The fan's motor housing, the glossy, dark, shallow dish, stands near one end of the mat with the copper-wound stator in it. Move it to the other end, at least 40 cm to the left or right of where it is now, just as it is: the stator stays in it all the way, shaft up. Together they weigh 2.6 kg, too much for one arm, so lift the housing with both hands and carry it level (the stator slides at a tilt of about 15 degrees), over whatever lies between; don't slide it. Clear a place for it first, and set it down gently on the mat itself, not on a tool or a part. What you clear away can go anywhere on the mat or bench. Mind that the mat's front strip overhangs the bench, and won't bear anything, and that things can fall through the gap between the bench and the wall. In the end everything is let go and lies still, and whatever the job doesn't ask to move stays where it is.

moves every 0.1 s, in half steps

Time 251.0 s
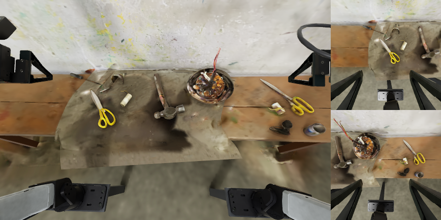C561 R592562305498589545600502500098 L417562307502590544600499499098

L503510502498496499462
L505520504497492500462
L511548511494482498480
L518566516491474498500
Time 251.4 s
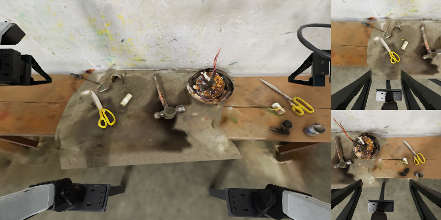C561 R592562305498589545600502500098 L418567308501591541600498502061

L512548514496476499500
L509546517498470499500
L508552522498466499500
L512562520494466498500
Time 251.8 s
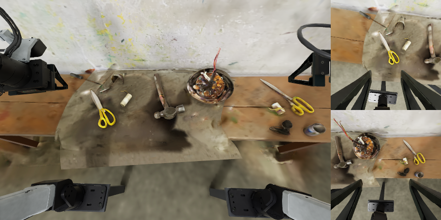C561 R592562305498589545600502500098 L422577309498593536599497514061

L514568524494464498500
L512574527494460498500
L512572524494462498500
L512574524491462498500
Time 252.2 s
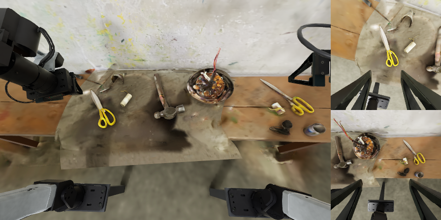C561 R592562305498589545600502500098 L425589312494595530595497530061

L513574525493460499500
L513572523493464499500
L514576521491462498500
L514574521493462499500
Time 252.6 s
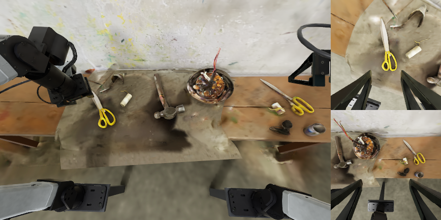C561 R592562305498589545600502500098 L427600315491597524590498543061

L512572520493462499500
L507550511494474501500
L502540507496478502500
L502536504496482502500
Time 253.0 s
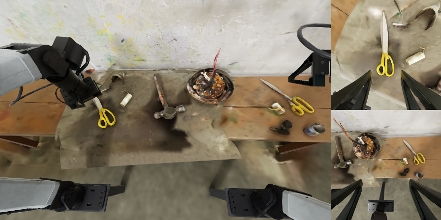C561 R592562305498589545600502500098 L430609318489597520583498556061

L503542502493484502500
L502544497493486502500
L501538496493488502500
L499528494495490504500
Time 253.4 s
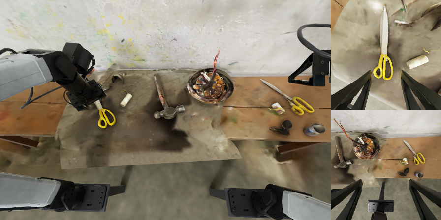C561 R592562305498589545600502500098 L431614319489598517579498561061

L498526496495492504500
L498526493495494504500
L497528490494496505500
L496528489494498505500
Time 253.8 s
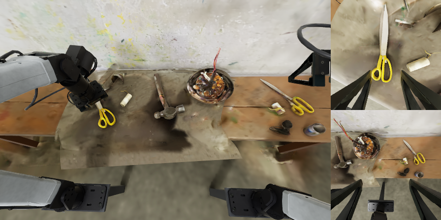C561 R592562305498589545600502500098 L431617320489598517578498562061

L496522489494500505500
L496516489495500504500
L496512489495500504500
L496510489495500504500
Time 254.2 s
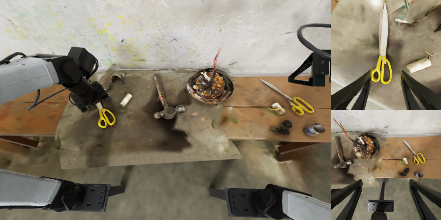C561 R592562305498589545600502500098 L431618320489598518578498562061

L495510486494500505500
L495510486494498505500
L495510486494498505500
L496506489495500504500
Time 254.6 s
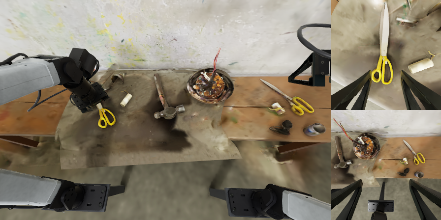C561 R592562305498589545600502500098 L431619320487598517578499563061

L496504492
L498502496
L498502496
hold
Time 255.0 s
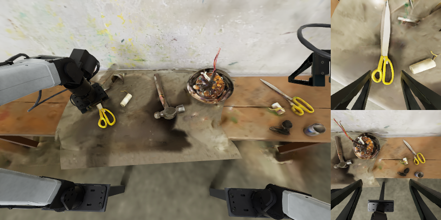C561 R592562305498589545600502500098 L431619319487598516578500563061

hold
hold
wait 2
L500510500
L498520499
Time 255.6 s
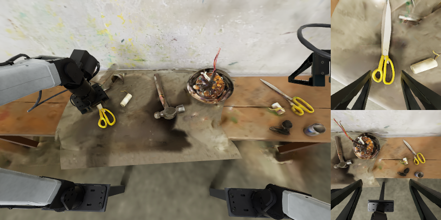C561 R592562305498589545600502500098 L431620319487598515578501563061

L497538500
L498546506501502498500
L497544513504502498500
L501526518507504498500
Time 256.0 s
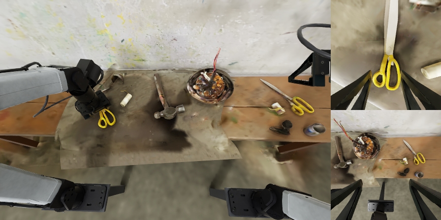C561 R592562305498589545600502500098 L430627316486598510578505562061

L501518521510504497500
L501516521510502497500
L500520520508502496500
L499520517507502498500
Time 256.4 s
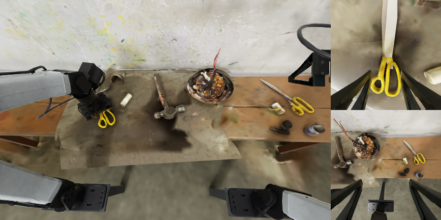C561 R592562305498589545600502500098 L430631316486598512579504561061

L499512517507500498500
L499510517507500498500
L496510518507500498500
L496514515505500496500
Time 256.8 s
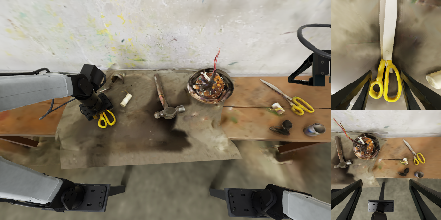C561 R592562305498589545600502500098 L430633317486598513579503561061

L496512515
L499506514
L500502513
L500500513
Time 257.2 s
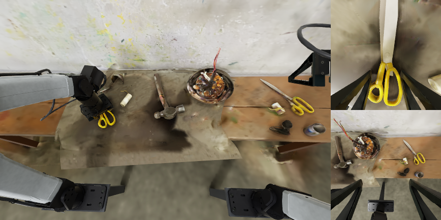C561 R592562305498589545600502500098 L430634317486598513579503561061

L500500510
L500500510
L501500508
L501500506
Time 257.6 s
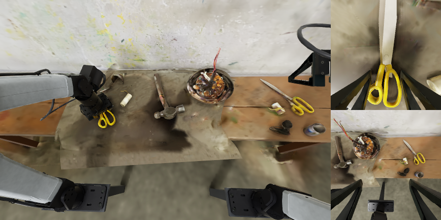C561 R592562305498589545600502500098 L430634318487598515579501561061

hold
hold
hold
hold
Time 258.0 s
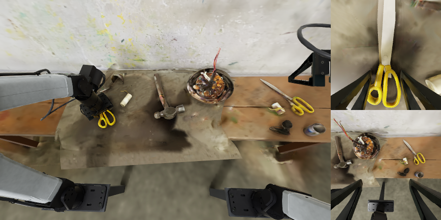C561 R592562305498589545600502500098 L430635319488598515579501561061

L500500500500500500460
L500500500500500500460
L500500500499500502460
L500500500499500502460
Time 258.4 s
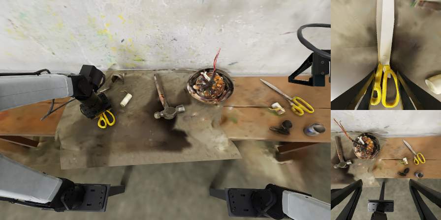C561 R592562305498589545600502500098 L430635319488598515579500561046

L500500500499500502460
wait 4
L499492502
L494484501
L489464501
L485446503
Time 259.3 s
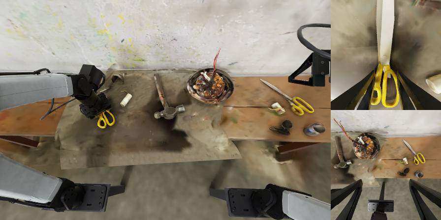C561 R592562305498589545600502500098 L429634318488598513579502561046

L484440505
L485440506
L492452501506500499490
L494460501507500501490
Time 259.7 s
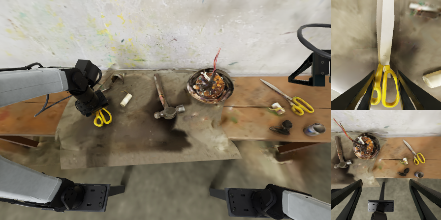C561 R592562305498589545600502500098 L428630319487598512579503561046

L496466505508500499490
L497468508508500499490
L497468508508500499490
L497468508508500499490
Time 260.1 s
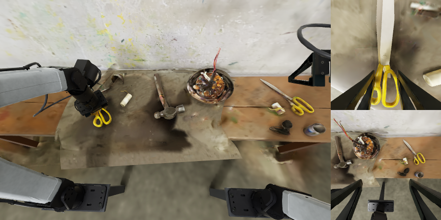C561 R592562305498589545600502500098 L428629318487598512579503561046

L498472509508500499490
L499482507506500499490
L500494503
hold
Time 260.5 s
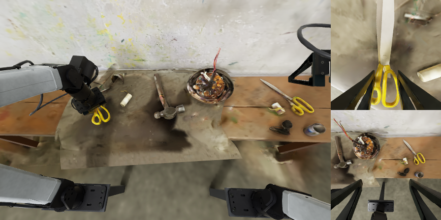C561 R592562305498589545600502500098 L427626319487598515579501561046

hold
hold
hold
L486502502
L472502504
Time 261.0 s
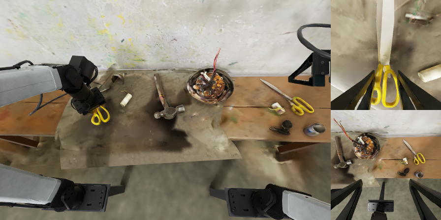C561 R592562305498589545600502500098 L426626319487598515579501562046

L446502504
L428502505
L427502506
L427502506501506498490
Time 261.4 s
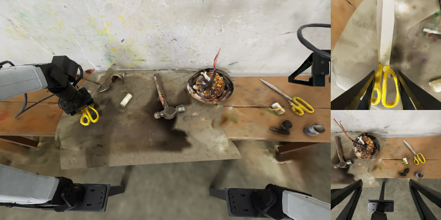C561 R592562305498589545600502500098 L414626318486598513577502564046

L429502510504510498490
L423504514504510498490
L445506515503510500490
L444508517501510498490
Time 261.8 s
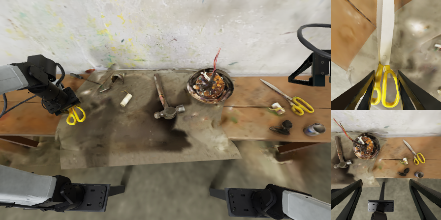C561 R592562305498589545600502500098 L401624318486598514577502564046

L439514516501510498490
L428516515500508497490
L439514511
L441514515500508497490
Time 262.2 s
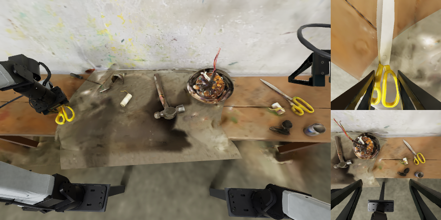C561 R592562305498589545600502500098 L388624319486598514577502564046

L439514513500508497490
L427516512500508497490
L442516506498506496490
L444518504498506496490
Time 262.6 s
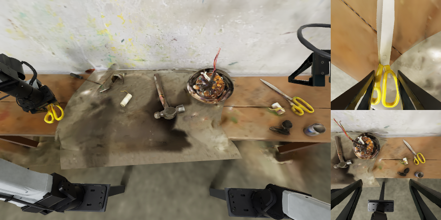C561 R592562305498589545600502500098 L376624320485598515577502564046

L444520507498508496490
L440522509498508496490
L445524505498506496490
L470536502496506495490
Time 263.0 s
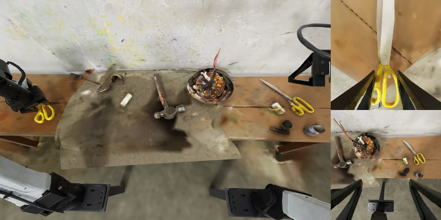C561 R592562305498589545600502500098 L366625321485598515577502563046

L494546505496506495490
L505550506498506493490
L505548509
L504546508
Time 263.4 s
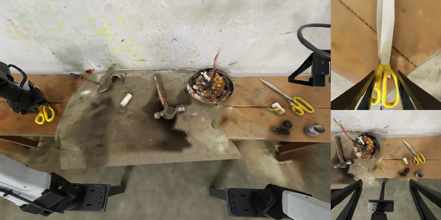C561 R592562305498589545600502500098 L365628321486598514579502562046

L504542505
L506546502
L508548499
L508550499
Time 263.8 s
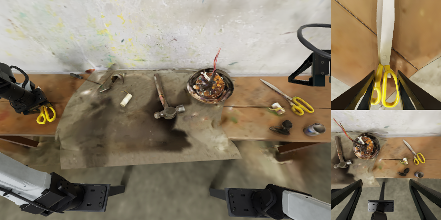C561 R592562305498589545600502500098 L364630322486598515579502561046

L510548497
L508542499
L508536499
L508532499
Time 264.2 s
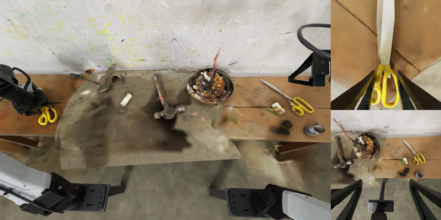C561 R592562305498589545600502500098 L364632322486598515579502561046

L508532499
L510532497
L510528497
L507516498
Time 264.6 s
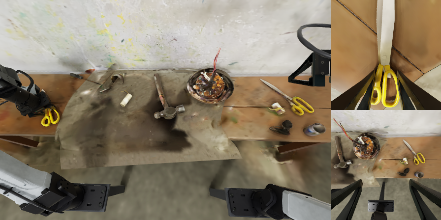C561 R592562305498589545600502500098 L365635321488598514579501561046

L502506501
L502506501
L502506501
L502506501
L502506501
L502504501500500500530
L502504501500500500530
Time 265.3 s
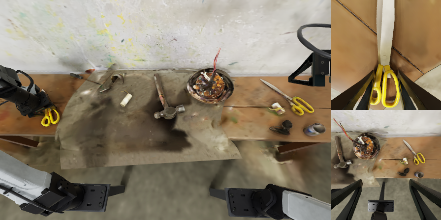C561 R592562305498589545600502500098 L365635322488598515579501561061

L502504501500500500526
L505504496
L505504494
L505504494
L505504494
L506492492
L510478490
L515442484
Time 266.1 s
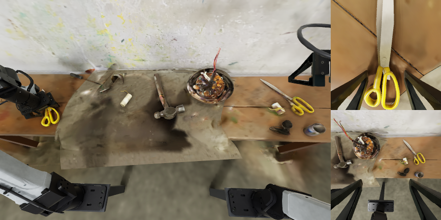C561 R592562305498589545600502500098 L365635322488598516579500561075

L522404479
L545382482500508500500
L561366494508516503500
L579392506511526506500
